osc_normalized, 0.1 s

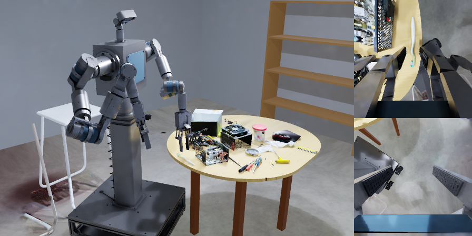R 340 -417 240, 23 3 -97, 58 -81 11, 93. L 393 -42 69, 8 -6 -100, -58 -82 1, 34. Camera 940 -1680 883, -32 88 -34, 94 34 0

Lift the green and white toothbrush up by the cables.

[0.000, 0.000, 0.000, 0.000, 0.000, 0.000, -0.99, 0.016, -0.007, -0.093, -0.010, -0.006, -0.058, 0.36]
